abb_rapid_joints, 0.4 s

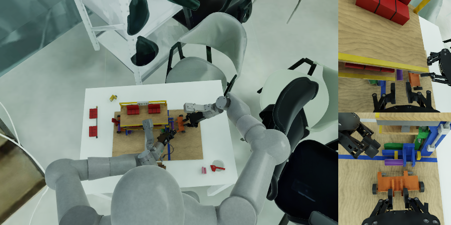R joints 76 35 -120 -50 59 -18 56, 487 -153 52, -2 69 -72, 100 5 1, 19. L joints -54 23 102 -99 -110 -30 44, 436 -60 65, 71 -40 -59, 0 -83 56, 20. Camera 18 -35 1278, 40 -2 -92, -7 -100 -1
T_ROB_R: MoveAbsJ [76.4,34.8,-119.9,-50.2,59.4,-18.1,56.3], vmax, fine, tool0;
T_ROB_R: g_MoveTo 19.4;
T_ROB_L: MoveAbsJ [-54.0,23.4,102.4,-98.8,-109.6,-29.8,44.1], vmax, fine, tool0;
T_ROB_L: g_MoveTo 19.5;

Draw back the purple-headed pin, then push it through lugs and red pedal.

T_ROB_R: MoveAbsJ [74.6,33.1,-119.2,-47.8,60.9,-17.2,55.2], vmax, fine, tool0;
T_ROB_R: g_MoveTo 0.0;
T_ROB_L: g_MoveTo 20.0;
